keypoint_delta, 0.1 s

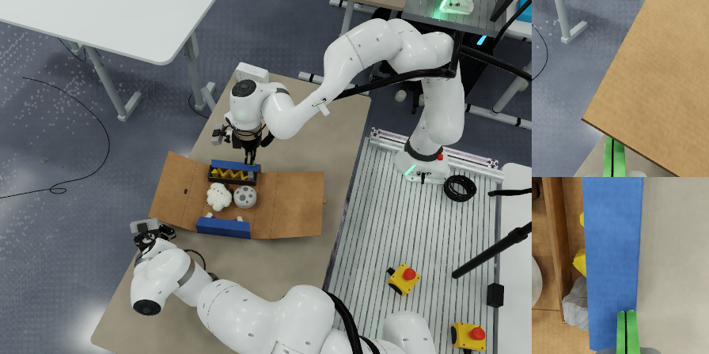R -51 1095 706, 0 100 -7, 10 7 99, 0. L -358 1121 487, -20 45 87, 97 -2 23, 0. Camera 1169, 0 86 51, 100 0 0

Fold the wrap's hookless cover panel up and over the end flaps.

R501507500500500500500500500 L513477501503500501495499499
